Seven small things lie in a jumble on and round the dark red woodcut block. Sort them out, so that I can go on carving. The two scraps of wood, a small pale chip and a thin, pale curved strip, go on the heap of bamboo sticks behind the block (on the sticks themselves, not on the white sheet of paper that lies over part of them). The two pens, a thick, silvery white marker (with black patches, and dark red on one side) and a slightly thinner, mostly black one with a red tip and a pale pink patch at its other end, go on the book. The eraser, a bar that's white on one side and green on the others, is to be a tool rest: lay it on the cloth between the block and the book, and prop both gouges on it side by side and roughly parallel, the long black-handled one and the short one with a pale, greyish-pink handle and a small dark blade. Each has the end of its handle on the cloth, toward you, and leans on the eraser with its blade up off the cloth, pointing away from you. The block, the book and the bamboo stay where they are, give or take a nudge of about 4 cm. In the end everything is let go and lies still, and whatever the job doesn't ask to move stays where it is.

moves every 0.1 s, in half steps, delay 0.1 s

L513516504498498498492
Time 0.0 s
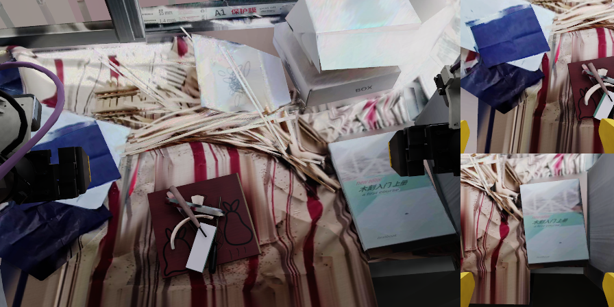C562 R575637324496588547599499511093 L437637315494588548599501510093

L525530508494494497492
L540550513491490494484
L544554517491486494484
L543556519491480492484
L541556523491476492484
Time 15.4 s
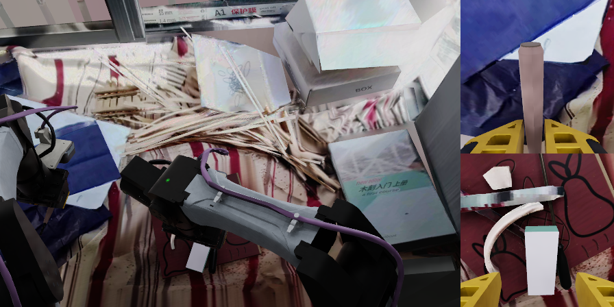C562 R489697315508598516595497470052 L419696327500600499599500483011

R504528487493500493500 L499496504
R507532485493500491500 L500496502
R511530484493500491500 L500496502
R513528482493500491500 L499496504
R513524482493500491500 L500496502
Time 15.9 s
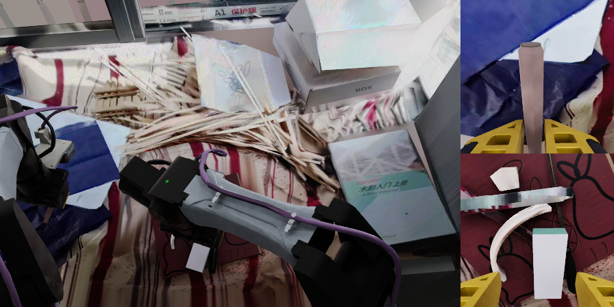C562 R488699315506598516595499470052 L419696327500600499599500483011

R511520484493500491500 L501496504
R511518484493500491500 L499496504
R511518484493500491500 L500496502
R511518484493500491500 L501496504
R511518484493500491500 L499496504
R511518484493500491500 L500496502
R511518484493500491500 L499496504
R511516484493500491500 L499496504
R511512486493500493500 L500496502
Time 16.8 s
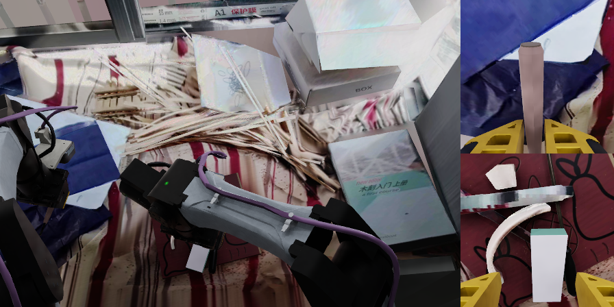C562 R488700315507599516595498470052 L419696327500600499599500483011

R512506488495500493500 L499496504
R512502490495502493500 L499496504
R512502492497502493500 L499496504
R512502492497500493500 L499496504
R512500492497500493500 L500496502
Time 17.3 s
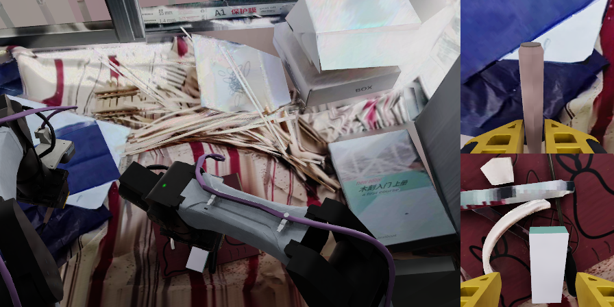C562 R488701314508599515595497470052 L419696327500600499599500483011

R512500492497500493500 L500496502
R512500492497500493500 L500496502
R512500492497500495500 L500496502
R513500492497500493500 L500496502
R511500494497500495500 L500496502
R511500494 L500496502
R511500496 L500496502
R509500495 L500496502
R509500495 L500496502
R511500496 L500496502
R509500495 L500496502
R509500495 L500496502
R509500495 L500496502
R509500495
R513510494498500500500
R515522492499500504500
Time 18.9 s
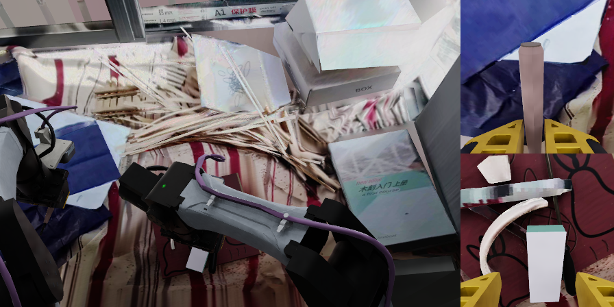C562 R488702313509599514595495470052 L419696328500600500599500483011

R511526496
R495514507504500513500
R481494517508500515500
R481500517508498515500
R481506517508498513500
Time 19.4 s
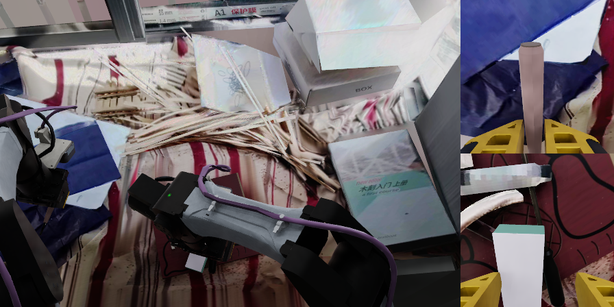C562 R493707310513599511595491470052 L419696328500600500599500483011

R483506515506500513500
R483510515506500513500
R483514515506500511500
R483518515506500511500
R483522515504498511500
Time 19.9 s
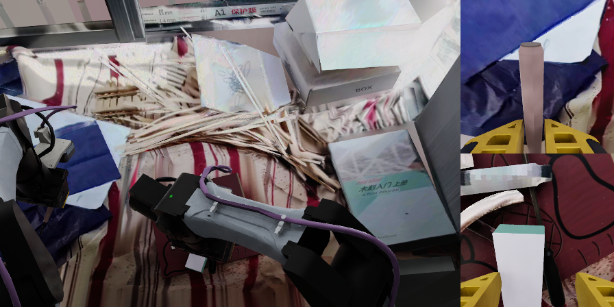C562 R493707310512599511595492470052 L419695328500600500599500483011

R483520515504498511500
R483520515504500511500
R483520515504500511500
R483520515504500511500
R483520515504500511500
R483520515504500511500
R483520515504498511500
R483520515505498509500
R483520515505500509500
R483520515505500509500
R483520515505500509500
R485520516505498509500
R483520515505498509500
R483520515505500509500
R483520515505500509500
R485520516505500509500
R485520516505498509500
R483520515505498509500
R483520515505500509500
R483520515505500509500
R485520516505500509500
R485520516505498509500
R485520516505498509500
R485520516505500509500
R486520514505500509500
R485520516505500509500
R486520514505500509500
R485520516505498509500
R485520516505498509500
R485520516505500509500
R485520516505500509500
R486520514505500509500
R485520516505500509500
R485520516505498509500
R485520516505498509500
R486520514505500509500
R485520516505500509500
R485520516505500509500
R485520516505500509500
R485520516505498509500
R486520514505498509500
R486520514505500509500
R486520514505500509500
R485520516505500509500
R486520514505498509500
R486520514505498509500
R486520514505500509500
R486520514505500509500
R485520516505500509500
R486520514505498509500
R486520514505498509500
R486520514505500509500
R485520516505500509500
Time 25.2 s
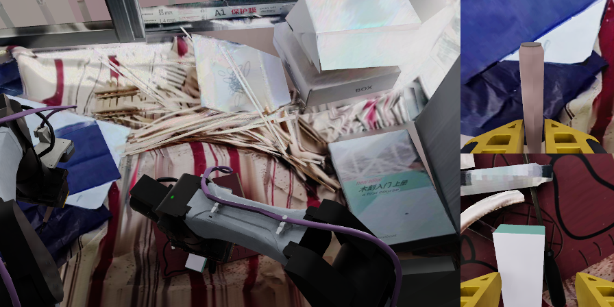C562 R492707310511599512595493470052 L419695328500600500599500483011

R486520514505500509500
R481504517505498509500
R479486519505500509500
R477484516505500509512
R476482520504500511512
R479486519505500509507
R481492517505498509500
R483498515505500507500
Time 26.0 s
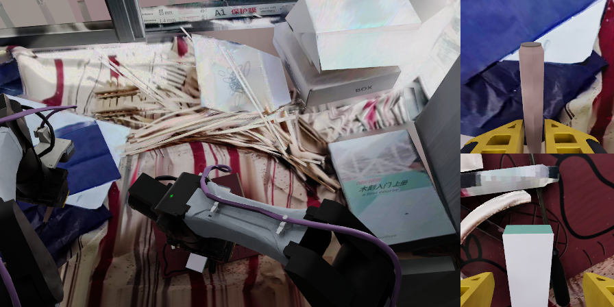C562 R491707311510599512595494470063 L419695328500600500599500483011

R483504515505500507500
R483504515505500507500
R483508515505500509500
R485510516505500507500
R486514514503500507500
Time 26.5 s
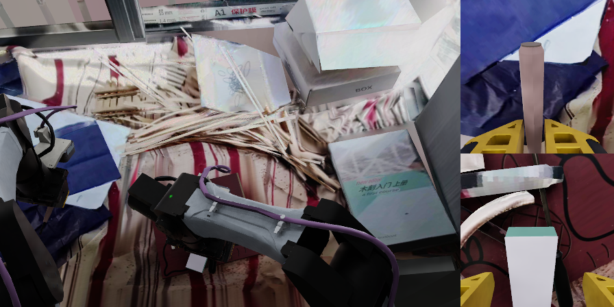C562 R491707311509599513595495470063 L419695328500600500599500483011

R490516512503500505500
R492514511503500505500
R492508511503498507500
R492506511503500507500
R492502511503500507500
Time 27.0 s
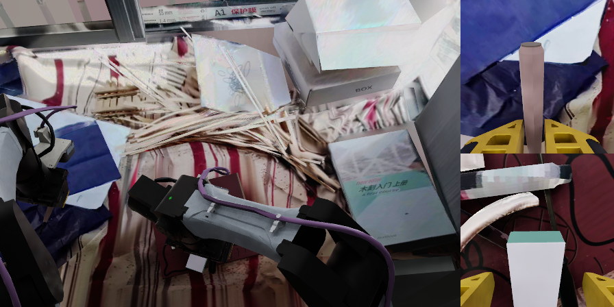C562 R490710311509599513595495470063 L419695328500600500599500483011

R492502511503500505500
R492500511503500505500
R492500511
R492500511
R492500511
R492500511503500505500
R492500511
R494500509
R497500506
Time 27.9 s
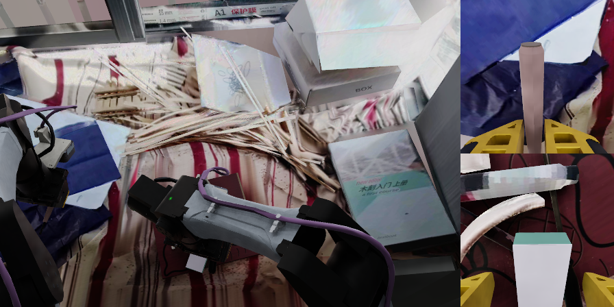C562 R489710312508599513595497470063 L419695328500600500599500483011

R497500506
R499500504
R499500504
R499500504
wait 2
R500500502500498500492
R500500502500498500492
R500500502500498500484
R500500502500498500484
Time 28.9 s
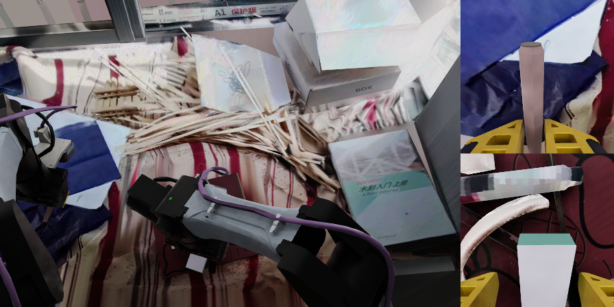C562 R489710312507599514595498470053 L419695328500600500599500483011

R500500502500498500484
R500500502500500500484
R500500502500500500484
R500500502500500500486
R500500502500500500492
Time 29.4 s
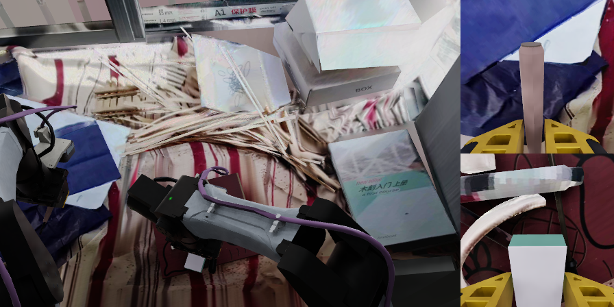C562 R489710312507599514596498471033 L419695328500600500599500483011

R500500502500500500492
R500480502500500500492
R500460502
R504434503500506502490
R510410504500510502490
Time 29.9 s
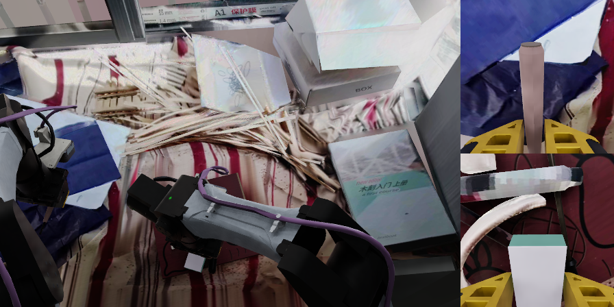C562 R489709312507599514596497471033 L419695328500600500599500483011

R537412510499524506490
R562416514499536508490
R584430518498546510490
R595446516498552510490
R592466509496554510490
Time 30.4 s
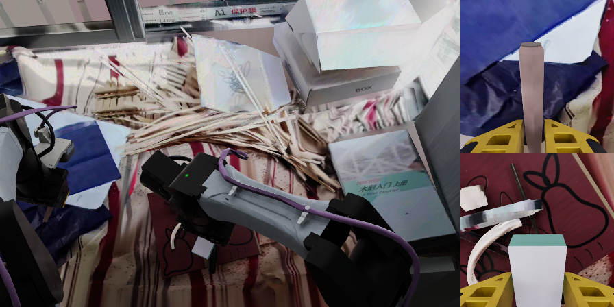C562 R496701317507599512590499456033 L419695328500600500599500483011

R584478510498554512490
R575480513500554514490
R566478519503554517490
R561476522505554517490
R559478524505554517490
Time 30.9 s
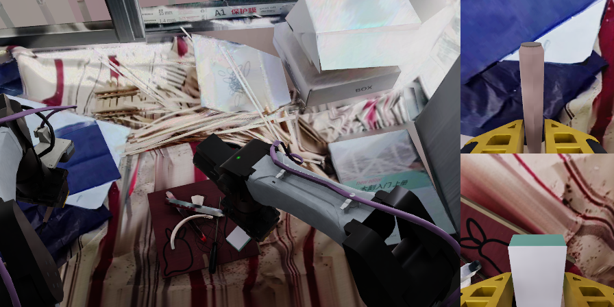C562 R516702320508600504568498427033 L419695328500600500599500483011

R561480522504556515490
R563482523504556515490
R563484523504554513490
R565486521504554513490
R558490520506550511490
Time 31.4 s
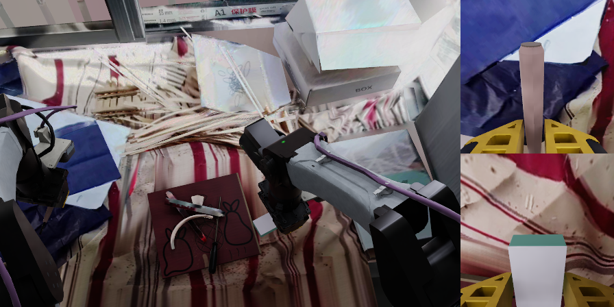C562 R530704324506600500543498410033 L419695328500600500599500483011

R554492519506546511490
R542496515506538511490
R532498515507532509490
R516492511507522507490
R507494509507518507490
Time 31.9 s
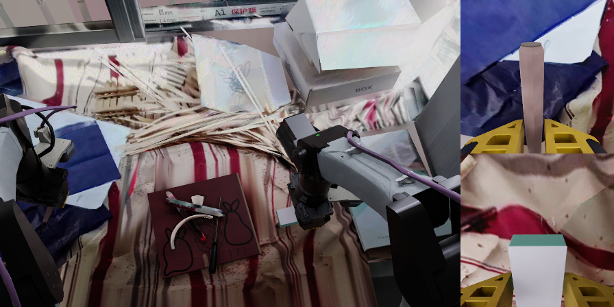C562 R541708327504600499519498402033 L419695328500600500599500483011

R505502505505518507490
R506502503503516507490
R504504501503514505490
R502506500503512505490
R500506498501510504490
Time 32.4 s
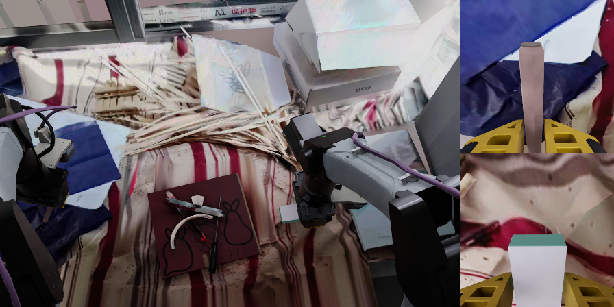C562 R542710328503600500513500401033 L419695328500600500599500483011

R500508498501508504490
R500510500502508502490
R500510498500508502490
R501510496498506502490
R501510496500506502490
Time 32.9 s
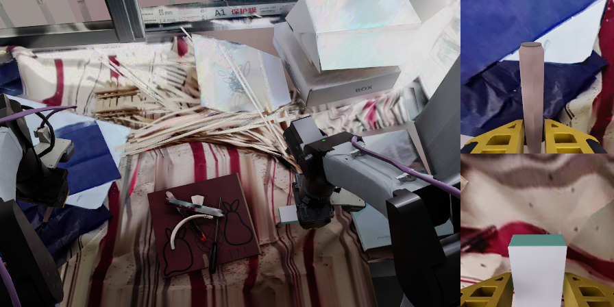C562 R542712328502600501512501401033 L419695328500600500599500483011

R501506496500506502490
R501504496500506502490
R501500496500506502490
R501500496
R503500494498506502490
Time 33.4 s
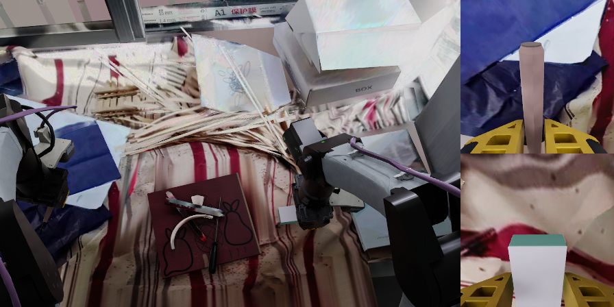C562 R542713329502600502512502401033 L419695328500600500599500483011

R501498494
R501498494
R501498494
R503498494
R501498494
R501498494
R501498494
R501498494
R501498494498506502523 L520502499500508500490
R503498494498504502523 L541502497500518500490
R503478494498502500516 L564502494502530500490
R503456494 L581494501506540501490
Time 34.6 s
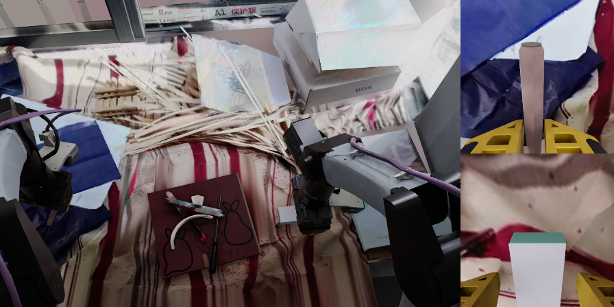C562 R542713329501600501510501400054 L422697326501600498598499480011

R518438503498484500500 L585488504510548504490
R532420517500470500500 L582490506510550504490
R547420532504454501500 L581494503510552504490
R555426534504444501500 L578496505510552502490
R556438528502438500500 L576496505510554504490
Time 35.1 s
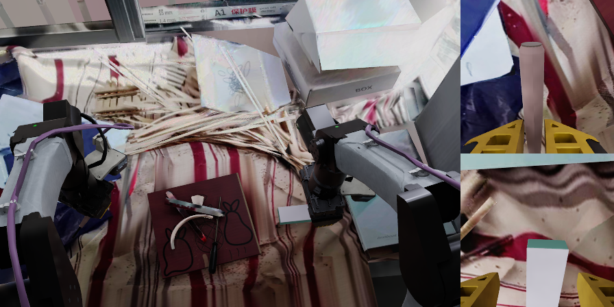C562 R547707332501600499519499402054 L440697325500600499587500452011

R555446525502434500500 L574494504510554504490
R550452527502432500500 L574494504510554504490
R550458527502432500500 L572496504510554504490
R548462528500432500500 L570496504510554504490
R548468526498432500500 L568496503510554504490
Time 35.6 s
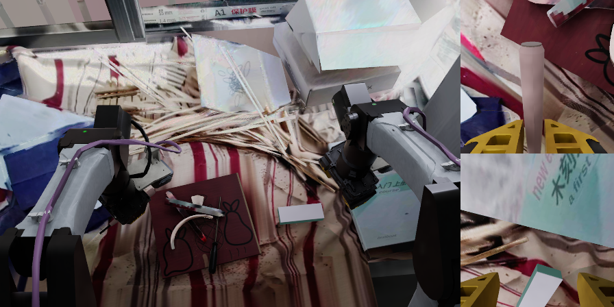C562 R559701338500600501550501413054 L457698324500600502566501425011

R548474526498430498500 L566496503509554506490
R549478524496430497500 L566494503509554506490
R548476526496432497500 L564496503509554506490
R550476529498432500500 L562496504509554508490
R552474529498432500500 L562496504509554508490
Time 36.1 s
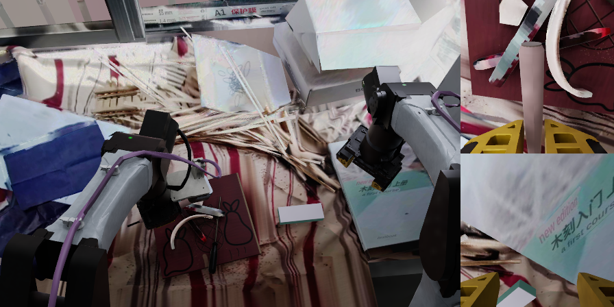C562 R569698344500600501577501436054 L472698323501600504537504407011

R554476527498432500500 L562496504509556508490
R550476529498436500500 L562498506509556508490
R544476526498440500500 L563498509509554510490
R537478520496448499500 L563500511509554510490
R532480517496454499500 L566500515509554510490
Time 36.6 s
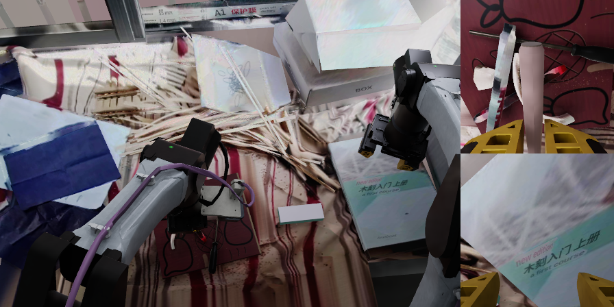C562 R580695351500600500593501464054 L486698320501600506503506400011

R528482515498462500500 L568504517507554509490
R524484512498468500500 L568506517507554509490
R523484510498472500500 L568506515506556511490
R518484511498476500500 L569506513506556511490
R513486506498482500500 L571508512506556511490
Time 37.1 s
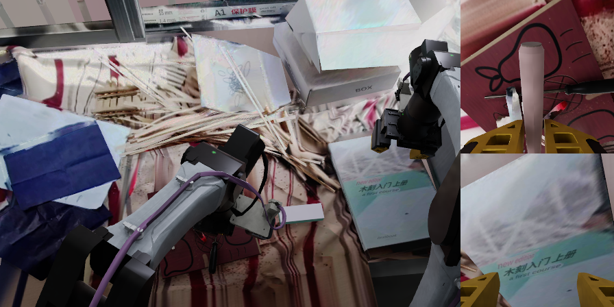C562 R585693354499600500598501481054 L501698320501600509469509405011

R506488503500486500500 L569508510506554511490
R502490500500490500500 L570510508506554513490
R502490502500492500500 L572510508506556513490
R502490502500494500500 L572510508506556513490
R502490502 L570510506504556515490
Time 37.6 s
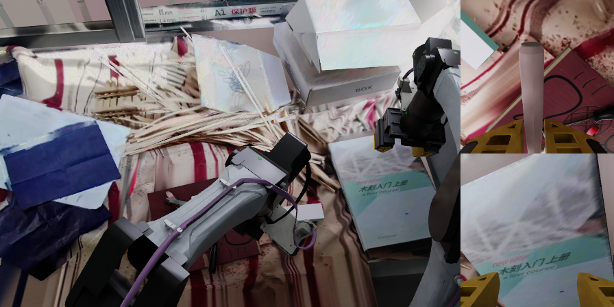C562 R586693354499600499599501486054 L516698320502599512439511422011

R502490502 L571512502503556517490
R502490502 L571512500503556519490
R502490502 L570516493501554520490
R502490502 L568518491501554520490
R502490502 L560524492500550522490
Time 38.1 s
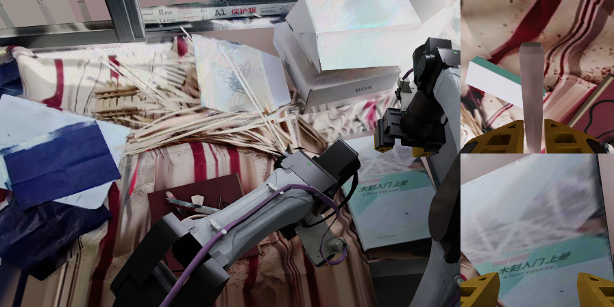C562 R586693354499600499599501486054 L535698320504599516416512447011

R501490504 L552530490500546522490
R499494504 L540536492498540522490
L532538493499534520490
L511532496499524518490
L505534497499520516490
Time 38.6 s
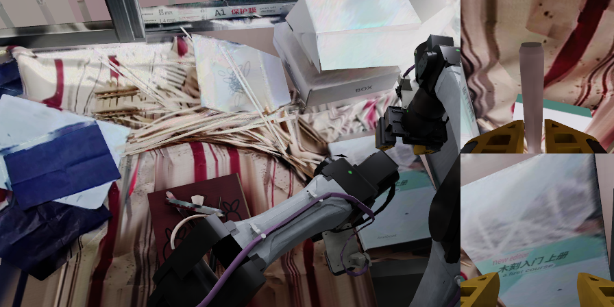C562 R587692354499600499599501488054 L548702319504599516405509470011

L500536498499518516490
L500534500500516514490
L500538500500514514490
L500536500502512512490
L500534502502512511490
